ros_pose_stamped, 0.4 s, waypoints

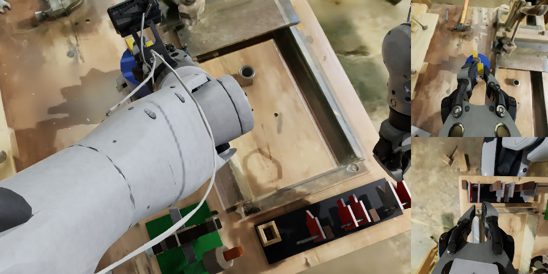R 276 -323 137, -53 2 -85, -4 100 5, 13. L 584 25 220, 81 14 -57, 18 -98 1, 13. Camera 223 42 798, 30 -9 -95, -29 -96 0
right_pose: {position: {x: 0.2762, y: -0.3228, z: 0.1373}, orientation: {x: 0.028, y: -0.961, z: -0.020, w: 0.276}}
right_gripper: {position: 0.0130}
left_pose: {position: {x: 0.5837, y: 0.0250, z: 0.2201}, orientation: {x: -0.883, y: -0.081, z: -0.461, w: 0.037}}
left_gripper: {position: 0.0126}

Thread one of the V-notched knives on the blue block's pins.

right_pose: {position: {x: 0.2768, y: -0.3220, z: 0.1370}, orientation: {x: 0.028, y: -0.961, z: -0.021, w: 0.275}}
left_pose: {position: {x: 0.5843, y: 0.0231, z: 0.2151}, orientation: {x: -0.882, y: -0.083, z: -0.461, w: 0.042}}
left_gripper: {position: 0.0000}
